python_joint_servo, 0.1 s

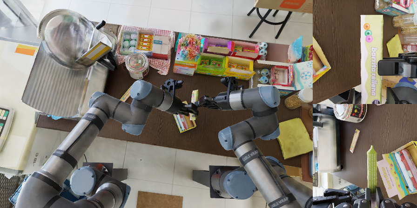R joints -67 -67 -135 -42 128 39, 339 -158 270, 9 70 -71, -8 -70 -71, 12. L joints -113 -84 -121 -51 47 -22, 300 -131 262, -9 -70 -71, -8 -70 71, 50. Camera 66 6 1203, 28 2 -96, 3 -100 -1
right.servo_j([-1.161, -1.165, -2.350, -0.728, 2.228, 0.687])
right.gripper.move(0.012)
left.servo_j([-1.967, -1.460, -2.105, -0.888, 0.818, -0.383])
left.gripper.move(0.050)

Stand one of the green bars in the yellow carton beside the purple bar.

right.gripper.move(0.000)
left.servo_j([-1.934, -1.419, -2.088, -0.977, 0.810, -0.339])
left.gripper.move(0.051)
